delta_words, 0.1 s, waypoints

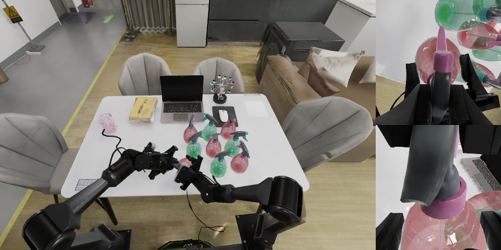R -17 728 388, -49 43 76, 49 -59 65, 69. L -62 659 358, 50 79 36, 62 -62 48, 14. Camera 864, 0 75 66, 100 0 0

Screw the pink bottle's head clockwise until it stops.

R left 2 up 3 tipaway 0 close 21 L right 1 up 1 away 1 tipaway 7 cw 11 tipleft 6 close 14
